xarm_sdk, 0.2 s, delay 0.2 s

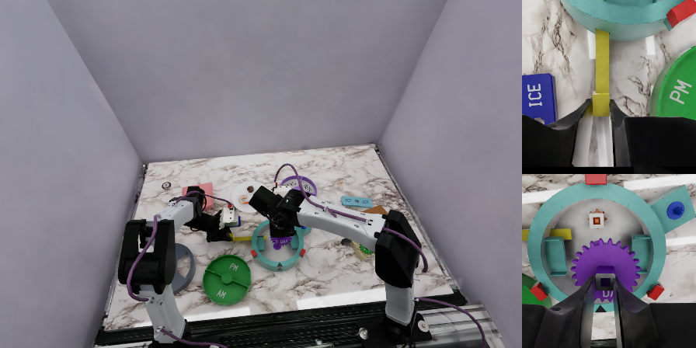R 297 -15 114, 45 -5 -89, -6 -100 3, 19. L 333 162 48, -4 -77 -64, -100 5 0, 15. Camera -100 73 882, 65 -4 -76, -9 -100 -2
right.set_servo_cartesian([296.5, -14.6, 114.5, 178.0, -26.7, -2.5])
right.set_gripper_position(151)
left.set_servo_cartesian([333.5, 162.2, 47.6, 180.0, -50.5, -93.0])
left.set_gripper_position(127)

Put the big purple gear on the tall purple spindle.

right.set_servo_cartesian([299.6, -7.7, 109.0, 179.8, -28.2, -2.8])
right.set_gripper_position(51)
left.set_servo_cartesian([333.4, 162.2, 47.8, 180.1, -50.4, -93.2])
left.set_gripper_position(12)
